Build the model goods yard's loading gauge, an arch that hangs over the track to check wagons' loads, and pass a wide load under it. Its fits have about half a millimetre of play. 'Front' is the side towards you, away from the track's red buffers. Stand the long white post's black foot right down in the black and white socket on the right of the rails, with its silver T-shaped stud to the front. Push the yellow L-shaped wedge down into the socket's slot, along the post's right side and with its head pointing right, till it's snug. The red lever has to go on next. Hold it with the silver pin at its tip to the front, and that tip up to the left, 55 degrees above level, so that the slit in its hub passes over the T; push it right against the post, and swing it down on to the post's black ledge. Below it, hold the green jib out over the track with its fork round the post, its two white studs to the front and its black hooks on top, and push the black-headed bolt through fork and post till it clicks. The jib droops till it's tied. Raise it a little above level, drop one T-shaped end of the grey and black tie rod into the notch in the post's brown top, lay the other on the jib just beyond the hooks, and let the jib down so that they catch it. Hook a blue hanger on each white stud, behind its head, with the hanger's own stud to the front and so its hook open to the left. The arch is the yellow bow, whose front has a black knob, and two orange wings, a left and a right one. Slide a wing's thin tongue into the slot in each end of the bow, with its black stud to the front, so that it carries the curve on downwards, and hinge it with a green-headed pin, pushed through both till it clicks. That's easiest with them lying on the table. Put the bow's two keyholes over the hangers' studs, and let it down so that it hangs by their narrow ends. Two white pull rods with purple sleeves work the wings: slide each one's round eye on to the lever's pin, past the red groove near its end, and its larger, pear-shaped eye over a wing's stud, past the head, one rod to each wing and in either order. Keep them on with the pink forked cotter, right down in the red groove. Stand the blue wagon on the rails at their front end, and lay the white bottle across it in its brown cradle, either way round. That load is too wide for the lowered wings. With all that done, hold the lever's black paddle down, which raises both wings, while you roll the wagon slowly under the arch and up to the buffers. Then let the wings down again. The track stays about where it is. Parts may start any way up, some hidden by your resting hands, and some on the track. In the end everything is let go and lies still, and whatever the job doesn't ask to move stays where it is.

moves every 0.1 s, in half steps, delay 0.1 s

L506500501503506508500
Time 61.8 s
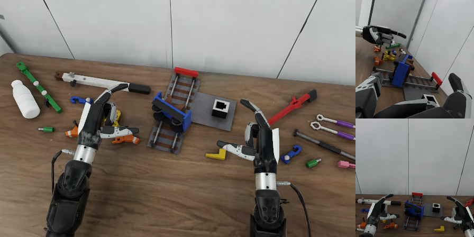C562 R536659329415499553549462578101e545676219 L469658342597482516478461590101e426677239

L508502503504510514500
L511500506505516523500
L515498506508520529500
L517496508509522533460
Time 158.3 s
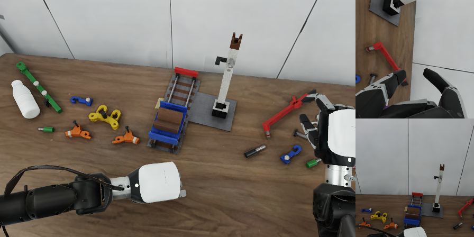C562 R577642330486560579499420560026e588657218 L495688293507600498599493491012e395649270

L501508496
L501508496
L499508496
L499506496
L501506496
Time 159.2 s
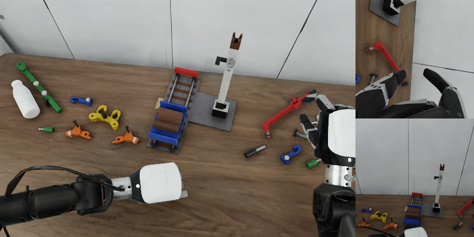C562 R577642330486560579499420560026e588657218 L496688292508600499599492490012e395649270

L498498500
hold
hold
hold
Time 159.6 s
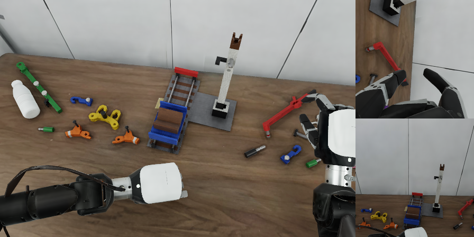C562 R577642330486560579499420560026e588657218 L496688292507600499599493490012e396649270

hold
L502494500500500498526
L502492502502500498526
L502492502502500498517
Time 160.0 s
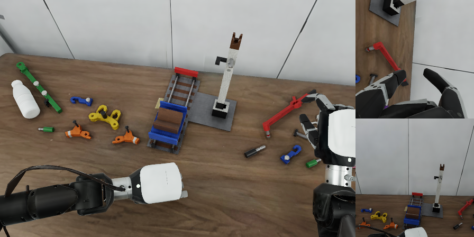C562 R577642330486560579499420560026e588657218 L496688292507600499599493490026e396649270

L505490503502500498506
L505482503
L505474503
L503460504
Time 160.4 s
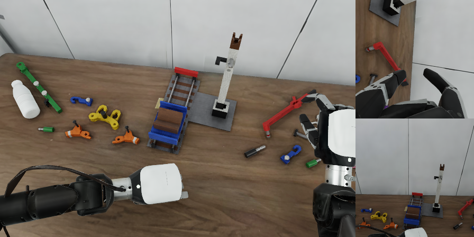C562 R577642330486560579499420560026e588657218 L496688291506600498599494490028e396649270

L501448506
L499444510
L501444508
L501462508
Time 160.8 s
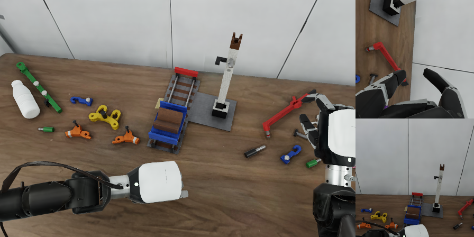C562 R577642330486560579499420560026e588657218 L495681291506600497599494489028e395646272

L501478508
L501490506
L501492504
L501492504
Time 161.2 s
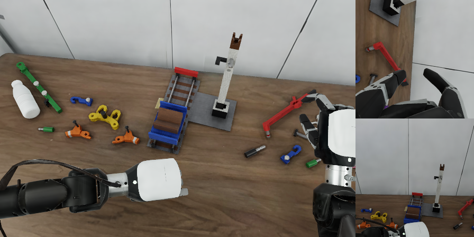C562 R577642330486560579499420560027e588657218 L495678291507600498599493489028e395645273

L501490506
L501492504
L503496504
L502498500
hold
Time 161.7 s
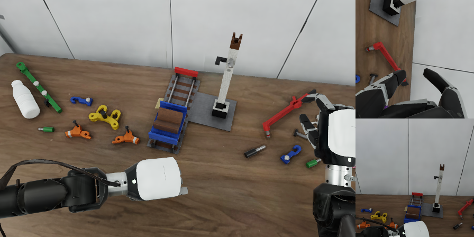C562 R577642330486560579499420560027e588657218 L495677292507600499599493490028e393644273

hold
R472502502497492496500 L487478506501492494500
R446504504497484492500 L471456510503486490500
R426504503496478488500 L460442514502482488500
R417500502496478486500e474516516 L455442513502482486500
R421500501496478488500e468522517 L457446510502484488500
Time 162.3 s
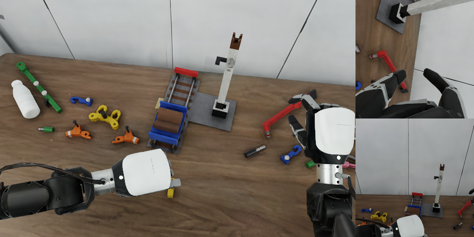C562 R568644330483563575489423562027e588657219 L491668294515599502599485498028e389642271

R421500499497478492500 L455452513502482488500
R425502497496480488500 L456452515504482485500
R422500495498478486500 L454452517502482486500e464506459
R418504490498476486500e484508516 L455462521502480486500e469514454
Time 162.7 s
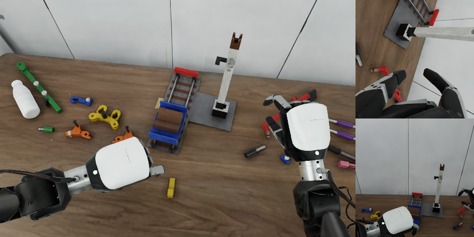C562 R552645330478568570473427562027e584659222 L482655298526596507596474511029e380640265

R417508488496476484500e480510517 L453468527504478483500
R421508485496478488500 L453478525502480486500
R423506483498478486500 L450480531502478486500
R422510479497476482500 L449484536502478484500e482524448
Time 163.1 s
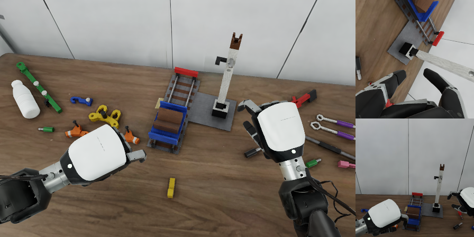C562 R538647328476572565457432560027e582659225 L473649304534593513590463523029e375642257

R426510478496478484500 L452490533500480486500e491532449
R430512476497478482500 L451492535500478484500
R429514472497476480500 L453490537501476482500
R435514473498478484500 L457492535500480484500
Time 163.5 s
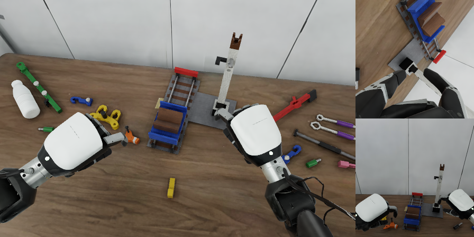C562 R527650324476577559443439555027e582659228 L465645311542589520583454533029e373645250

R439514470499478482500 L453492537500478484500e507532463
R436520465499478480500 L447488542501476482500e515540462
R445516468499480482500 L457492535502480484500
R446516465499480482500 L457494535500480484500
